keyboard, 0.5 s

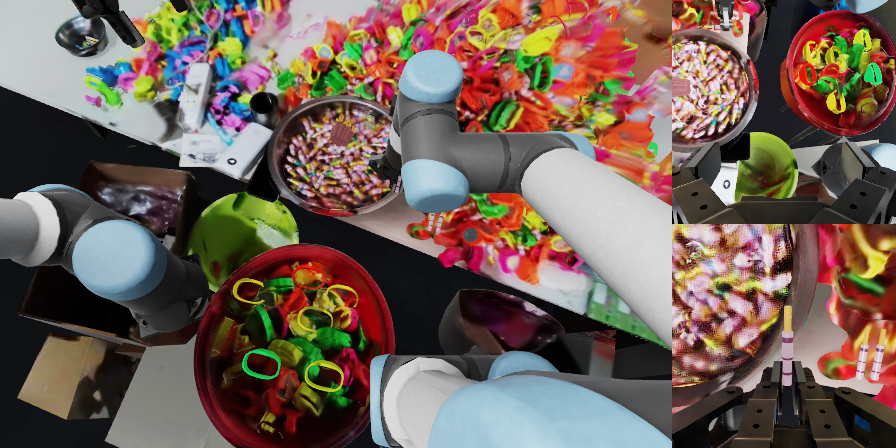R 123 635 392, 1 100 7, 97 1 -23, 8. L -217 316 428, 38 88 -30, -36 -16 -92, 85. Camera 766, 0 90 43, 100 0 0

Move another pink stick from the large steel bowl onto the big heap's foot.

R> d88 f44 s57 i3 e4 l2 x8
